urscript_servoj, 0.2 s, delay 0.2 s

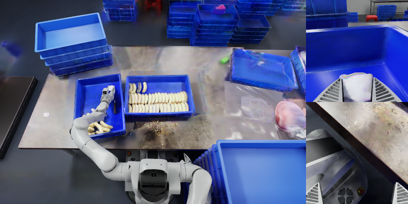R joints -172 22 17 -169 -31 4 50, 139 -200 20, 56 26 -79, 67 -70 24, 119. L joints -25 56 144 -82 -111 -26 14, 777 406 43, 92 1 -40, 1 -100 -1, 49. Camera -123 16 1330, 51 -1 -86, 2 -100 2
servoj([-2.9974, 0.3787, 0.3045, -2.9516, -0.5445, 0.0669, 0.8758]) # right
rq_move(2) # right
servoj([-0.4277, 0.9818, 2.5177, -1.4324, -1.9417, -0.4600, 0.2458]) # left
rq_move(151) # left

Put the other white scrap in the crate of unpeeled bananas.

servoj([-0.4083, 0.9729, 2.5100, -1.4150, -1.9547, -0.4608, 0.2318]) # left
rq_move(91) # left
